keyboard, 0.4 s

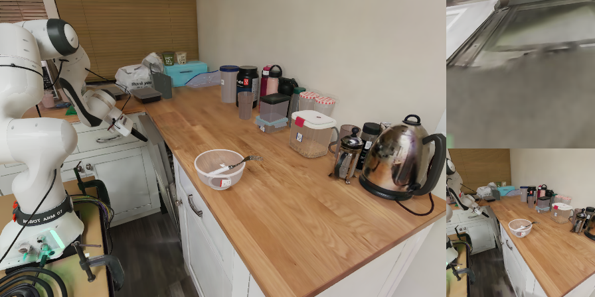R -423 575 1148, 68 73 9, -27 13 95, 0. Camera 484, 0 48 88, 100 0 0

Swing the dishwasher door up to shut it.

> d31 r1 w16
